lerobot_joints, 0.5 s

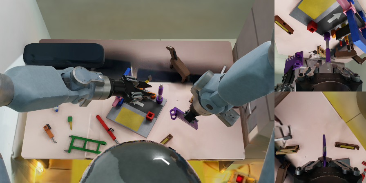R joints 64 70 -142 113 -59 4 -4, 411 -201 141, 20 13 -97, -68 73 -4, 7. L joints -36 -72 113 -80 90 16 -18, 508 -96 157, 14 -80 -59, 98 18 0, 30. Camera 5 8 1215, 43 -5 -90, -11 -99 0
{"right_j1.pos": 63.6, "right_j2.pos": 70.4, "right_j3.pos": -142.1, "right_j4.pos": 112.7, "right_j5.pos": -58.6, "right_j6.pos": 4.2, "right_j7.pos": -3.9, "right_grip.pos": 7, "left_j1.pos": -35.6, "left_j2.pos": -71.6, "left_j3.pos": 112.8, "left_j4.pos": -80.1, "left_j5.pos": 89.8, "left_j6.pos": 16.4, "left_j7.pos": -18.1, "left_grip.pos": 29}

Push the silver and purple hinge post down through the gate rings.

{"right_j1.pos": 56.6, "right_j2.pos": 68.8, "right_j3.pos": -143.8, "right_j4.pos": 99.3, "right_j5.pos": -71.8, "right_j6.pos": -2.1, "right_j7.pos": 8.7, "right_grip.pos": 0, "left_j1.pos": -33.5, "left_j2.pos": -72.2, "left_j3.pos": 112.3, "left_j4.pos": -76.3, "left_j5.pos": 89.7, "left_j6.pos": 17.2, "left_j7.pos": -20.1, "left_grip.pos": 30}
